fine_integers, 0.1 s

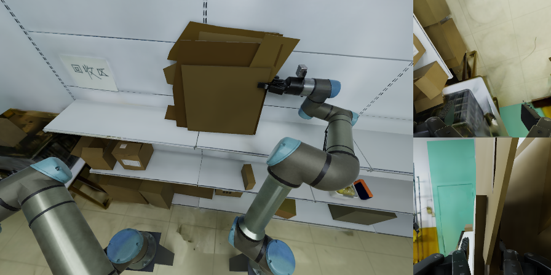R 597 -207 819, 7 100 0, 99 -7 -8, 37. L 97 667 632, 20 43 -88, -92 40 -2, 87. Camera -56 1 1184, 65 2 -76, 7 -100 3
59724,-20728,81928,-12941,-11151,-11979,3746,9676,66716,63167,-14873,22507,3502,8722

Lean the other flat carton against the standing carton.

59834,-21212,81897,-12951,-11146,-11967,3747,9680,66717,63173,-14879,22513,3487,8733
